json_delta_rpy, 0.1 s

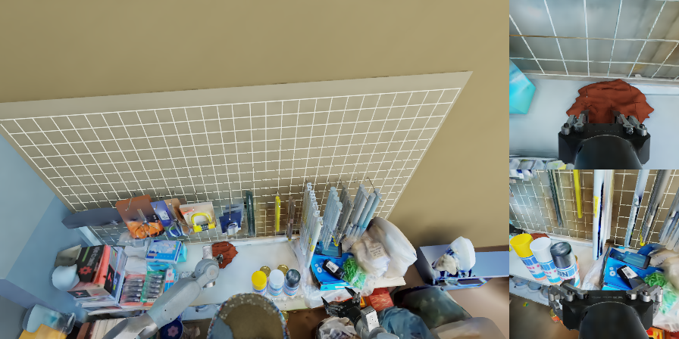R 306 -323 198, 79 23 -56, 29 -96 1, 104. L 589 175 28, 61 1 -79, 4 -100 1, 42. Camera -55 -17 1283, 70 -3 -71, -8 -100 -3

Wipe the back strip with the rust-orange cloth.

{"left": {"position": {"x": -0.5, "y": 7.3, "z": -0.1}, "grip": 0.00}}
